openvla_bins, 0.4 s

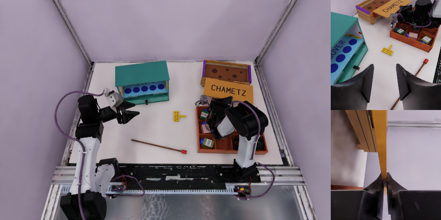R 350 -65 994, 41 -77 49, 0 -54 -84, 6. L -136 -6 799, 87 -35 34, 48 76 -44, 43. Camera 954, -2 -49 -87

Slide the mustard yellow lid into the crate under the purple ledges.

129 128 128 127 128 128 0 128 128 128 128 128 128 124
